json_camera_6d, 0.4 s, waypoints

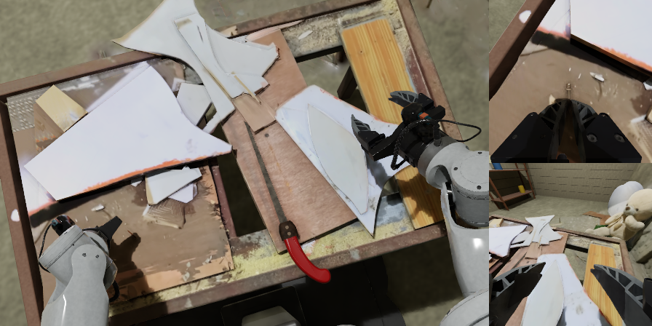R 238 -95 972, -44 -56 70, 84 -52 12, 79. L -301 157 1075, -19 0 98, 71 -69 14, 5. Camera 1100, 0 -21 -98
{"right": {"position": [0.238, -0.095, 0.972], "rotation": [-0.301, -0.646, -0.701, 0.844, -0.523, 0.119], "gripper": 0.079}, "left": {"position": [-0.301, 0.157, 1.075], "rotation": [-0.681, -0.720, -0.129, 0.707, -0.694, 0.138], "gripper": 0.005}}

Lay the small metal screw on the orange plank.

{"right": {"position": [0.207, -0.080, 0.967], "rotation": [-0.220, -0.758, -0.614, 0.832, -0.474, 0.287], "gripper": 0.057}, "left": {"position": [-0.286, 0.143, 1.037], "rotation": [-0.669, -0.738, -0.089, 0.740, -0.673, 0.015], "gripper": 0.000}}
